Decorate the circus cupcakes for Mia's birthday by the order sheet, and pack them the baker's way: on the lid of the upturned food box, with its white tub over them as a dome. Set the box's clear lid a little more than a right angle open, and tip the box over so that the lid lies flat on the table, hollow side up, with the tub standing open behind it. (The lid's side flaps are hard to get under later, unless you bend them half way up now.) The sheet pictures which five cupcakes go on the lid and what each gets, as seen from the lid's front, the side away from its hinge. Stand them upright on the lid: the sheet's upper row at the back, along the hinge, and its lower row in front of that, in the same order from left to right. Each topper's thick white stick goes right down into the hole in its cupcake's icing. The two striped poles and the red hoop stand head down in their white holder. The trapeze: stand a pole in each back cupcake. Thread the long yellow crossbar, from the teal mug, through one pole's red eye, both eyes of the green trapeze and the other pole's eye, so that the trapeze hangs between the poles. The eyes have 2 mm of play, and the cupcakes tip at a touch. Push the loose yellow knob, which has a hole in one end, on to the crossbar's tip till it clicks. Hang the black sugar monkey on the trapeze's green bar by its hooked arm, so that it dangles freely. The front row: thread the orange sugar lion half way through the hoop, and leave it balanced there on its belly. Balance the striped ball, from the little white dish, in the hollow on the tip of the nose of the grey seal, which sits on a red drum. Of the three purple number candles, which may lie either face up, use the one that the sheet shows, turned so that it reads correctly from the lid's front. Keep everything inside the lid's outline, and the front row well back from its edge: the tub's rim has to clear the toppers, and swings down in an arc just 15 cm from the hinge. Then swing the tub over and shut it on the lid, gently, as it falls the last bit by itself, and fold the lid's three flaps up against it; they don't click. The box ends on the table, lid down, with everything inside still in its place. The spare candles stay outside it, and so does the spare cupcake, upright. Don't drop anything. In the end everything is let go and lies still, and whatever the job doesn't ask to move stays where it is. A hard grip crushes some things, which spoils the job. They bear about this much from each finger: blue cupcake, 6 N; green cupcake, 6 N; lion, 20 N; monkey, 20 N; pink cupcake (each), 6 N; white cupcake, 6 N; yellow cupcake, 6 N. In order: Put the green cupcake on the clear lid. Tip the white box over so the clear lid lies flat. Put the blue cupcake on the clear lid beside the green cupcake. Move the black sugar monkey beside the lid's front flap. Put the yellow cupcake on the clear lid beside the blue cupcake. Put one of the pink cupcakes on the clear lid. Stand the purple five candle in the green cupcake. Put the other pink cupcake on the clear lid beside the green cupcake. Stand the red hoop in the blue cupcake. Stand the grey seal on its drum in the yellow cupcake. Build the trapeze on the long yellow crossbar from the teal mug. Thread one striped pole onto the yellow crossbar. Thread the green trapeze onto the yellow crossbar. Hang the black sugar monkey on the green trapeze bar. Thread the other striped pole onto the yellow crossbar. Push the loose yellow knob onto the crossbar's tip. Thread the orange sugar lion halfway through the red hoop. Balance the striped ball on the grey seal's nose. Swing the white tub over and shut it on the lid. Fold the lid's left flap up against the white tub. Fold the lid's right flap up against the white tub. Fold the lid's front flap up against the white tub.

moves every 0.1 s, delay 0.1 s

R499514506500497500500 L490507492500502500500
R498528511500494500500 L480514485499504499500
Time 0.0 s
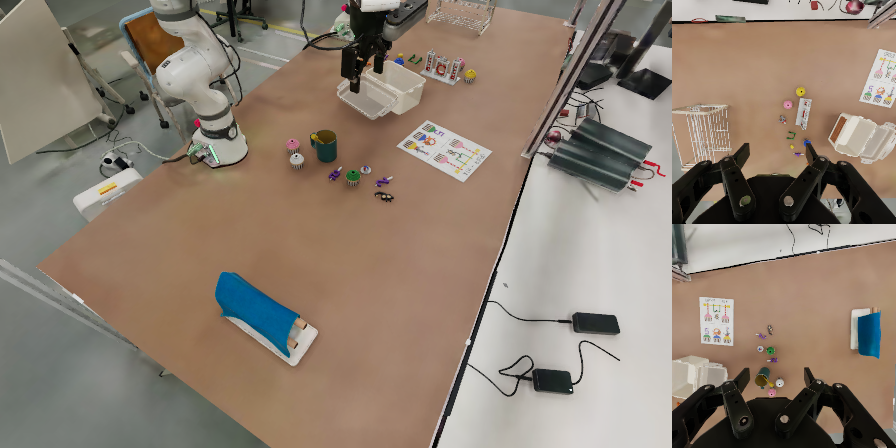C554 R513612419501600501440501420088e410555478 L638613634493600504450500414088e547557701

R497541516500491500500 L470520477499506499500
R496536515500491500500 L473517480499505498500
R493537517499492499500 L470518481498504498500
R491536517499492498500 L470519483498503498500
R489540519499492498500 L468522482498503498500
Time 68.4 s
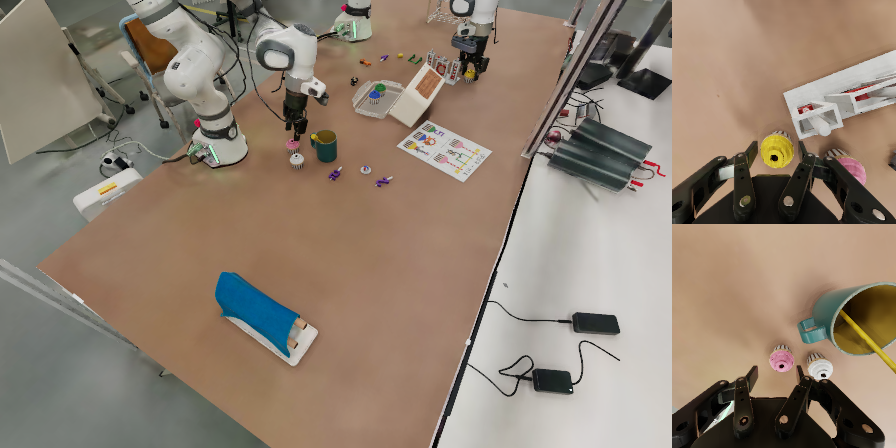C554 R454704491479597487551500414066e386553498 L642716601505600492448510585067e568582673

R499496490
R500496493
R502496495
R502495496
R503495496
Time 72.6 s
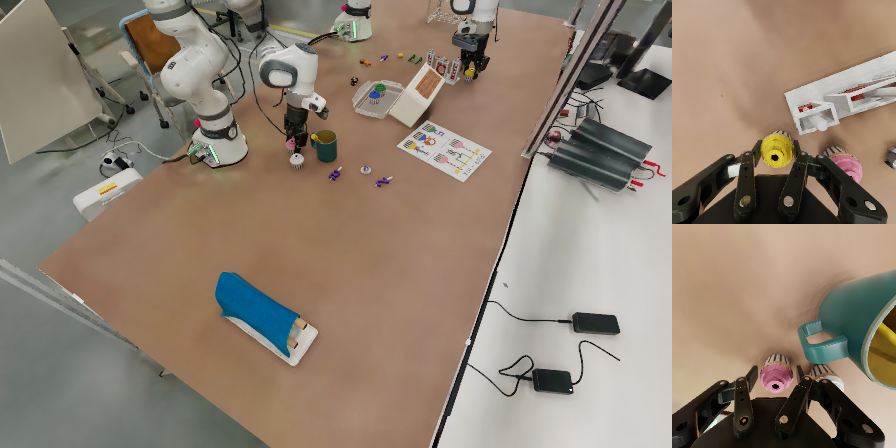C554 R453716489478597487552500415066e404553494 L643714601505600492448510585052e568581674

R499499499
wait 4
R500499499
hold
R500499499500499500487 L500497500
R500498499500499500487 L500493500
R500499499500500500489 L500492500
L500489500
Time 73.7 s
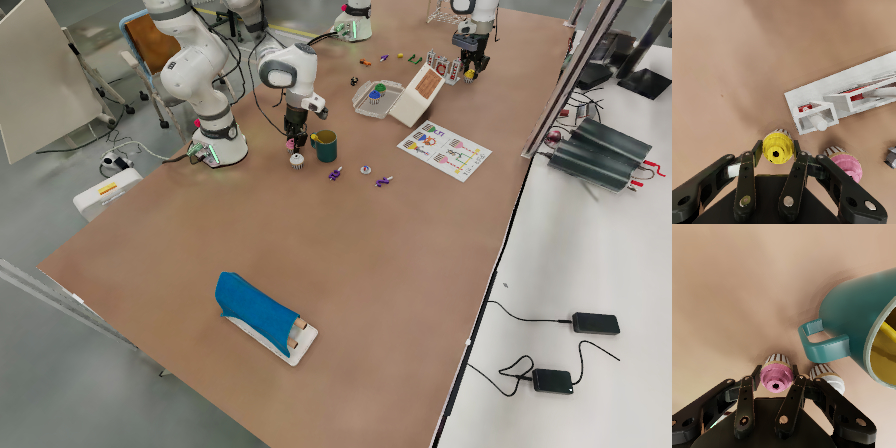C554 R453716489478597486552500415053e404553494 L643714601505600492448510585052e568580674

L500489500
L500488501
R500496499 L500492501
R500493500 L499495501
R500492500 L499498501
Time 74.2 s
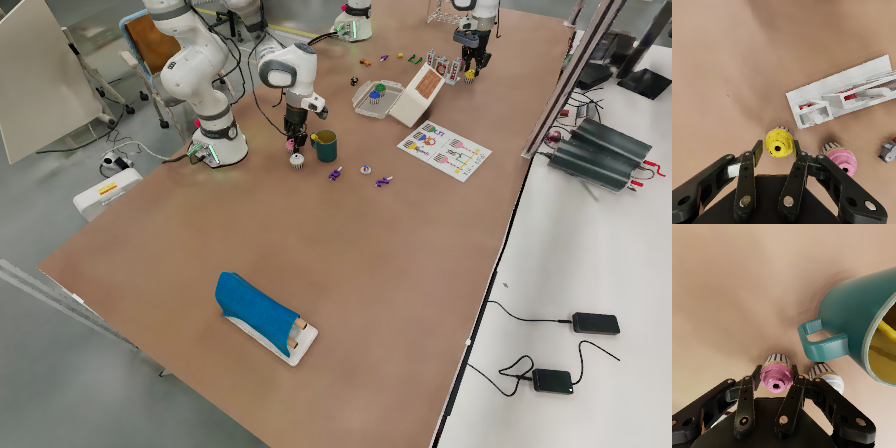C554 R453716489479597486552499415053e403553495 L643710601506599492448510585052e567579675

R499494500
R497495501
R496497502
R496498503501500503500
R496498503502499503500
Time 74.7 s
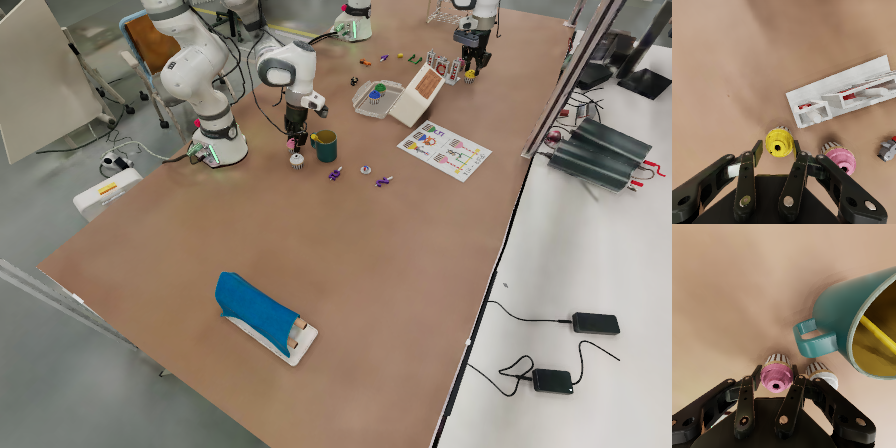C554 R453715488480597485552498415053e401553495 L643710601506600492448510585052e567579675

R497498503
R500498502
R501498501
R502499500
hold
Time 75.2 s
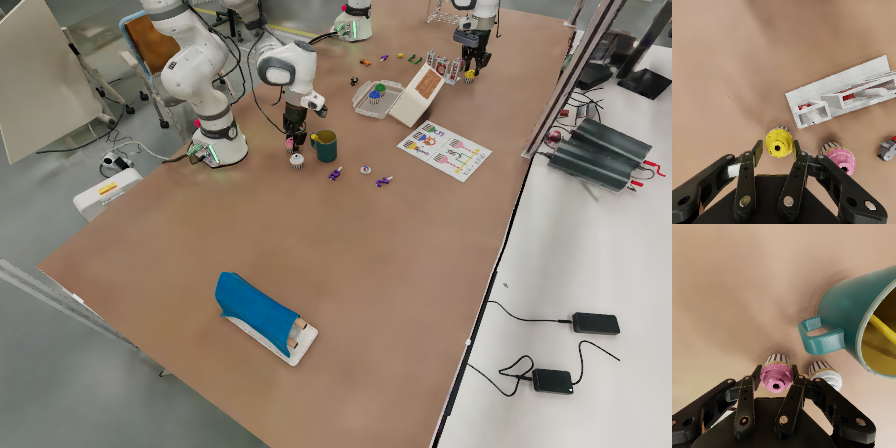C554 R452714489478597487553500415053e400553496 L643710601505600492448510585052e567579675

hold
hold
hold
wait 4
L500500500500500500508
L500500500500500500508
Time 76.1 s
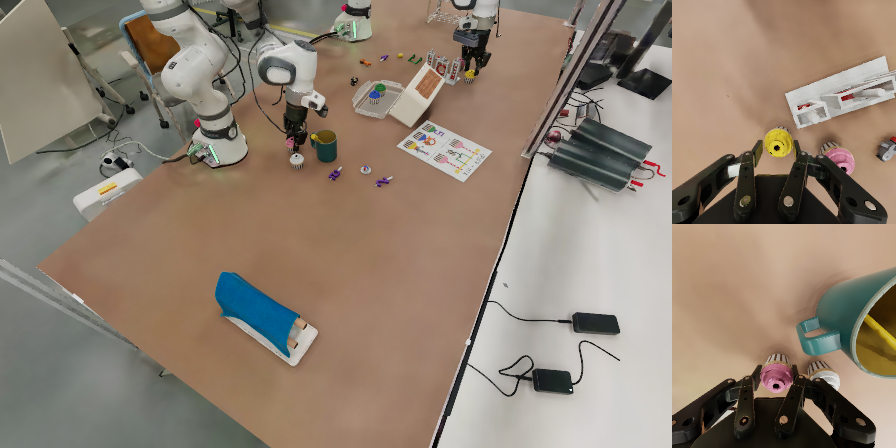C554 R453714489478597487553500415053e400553495 L643710601505600492448510585054e567579675

L500500500500500500505
hold
hold
hold
hold
hold
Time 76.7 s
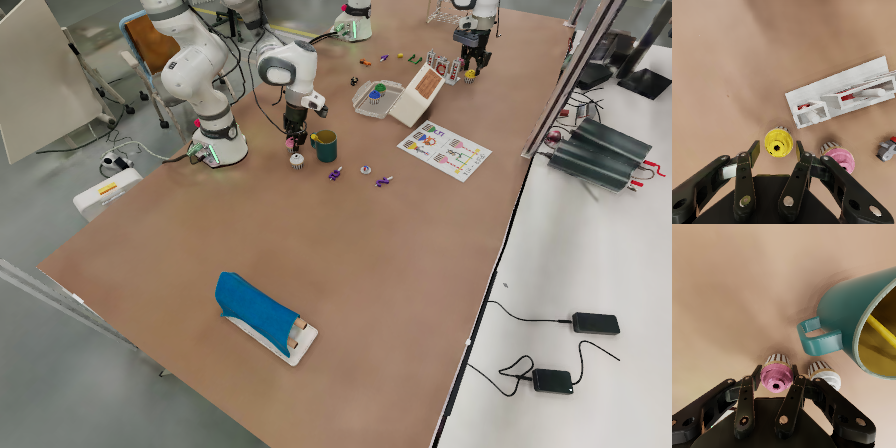C554 R452714489478597487553501415053e400553495 L643710601505600492448510585061e567579675

hold
hold
L500500500500500500492
L500500500500500500492
L500500500500500500495
hold
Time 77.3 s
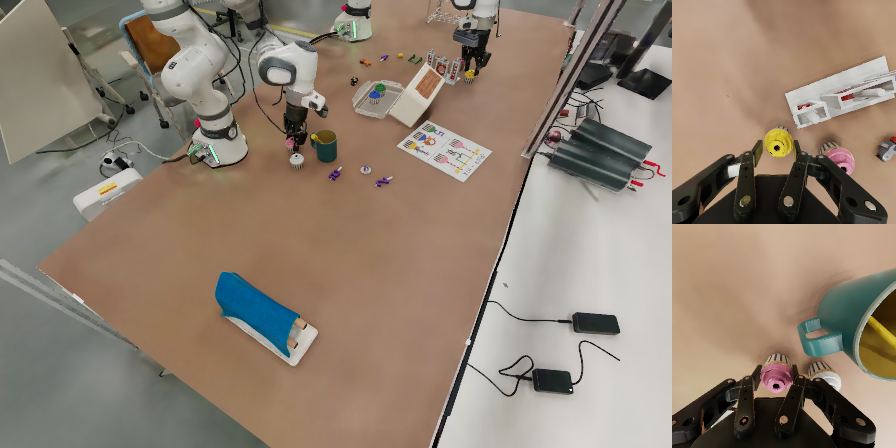C554 R453714489478597487553501415053e401553495 L643710601505600492448510585053e567579675

hold
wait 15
L500500500500500500514
L500500500500500500514
L500500500500500500510
hold
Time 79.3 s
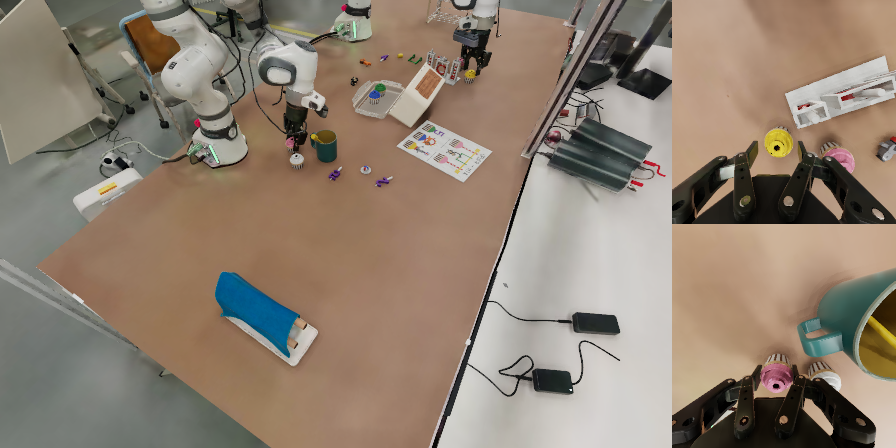C554 R453714489478597487553501415053e401553495 L643710601505600492448510585066e567579675

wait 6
L500505500501500501500
L501509500
L501512499502500501500
L502511498
L503513498502500501500
